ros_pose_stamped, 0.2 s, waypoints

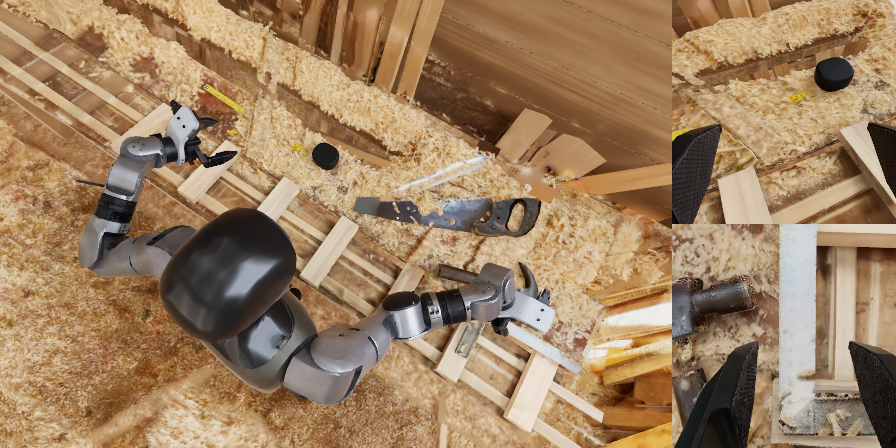R 305 -372 71, 0 -54 -84, -99 -14 9, 49. L 213 314 182, 83 -25 -50, -29 -96 0, 81. Camera 41 -133 952, 22 18 -96, 63 -77 0
right_pose: {position: {x: 0.3049, y: -0.3717, z: 0.0708}, orientation: {x: 0.732, y: -0.620, z: 0.182, w: 0.216}}
right_gripper: {position: 0.0495}
left_pose: {position: {x: 0.2130, y: 0.3139, z: 0.1819}, orientation: {x: 0.856, y: -0.127, z: 0.496, w: 0.074}}
left_gripper: {position: 0.0813}

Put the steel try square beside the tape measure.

right_pose: {position: {x: 0.3050, y: -0.3718, z: 0.0634}, orientation: {x: 0.732, y: -0.620, z: 0.183, w: 0.218}}
right_gripper: {position: 0.0498}
left_pose: {position: {x: 0.2131, y: 0.3141, z: 0.1819}, orientation: {x: 0.856, y: -0.126, z: 0.496, w: 0.074}}
left_gripper: {position: 0.0821}
